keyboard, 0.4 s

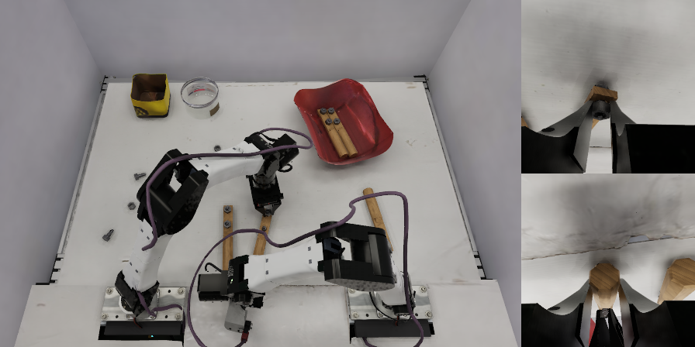R -13 957 257, 6 96 28, -98 0 22, 27. L 20 944 411, 4 100 3, 98 -4 19, 19. Camera 978, 0 87 49, 100 0 0

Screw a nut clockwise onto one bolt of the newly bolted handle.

R> r1 s1 x27 L> d8 r7 w7 i1 q2 l2 x19
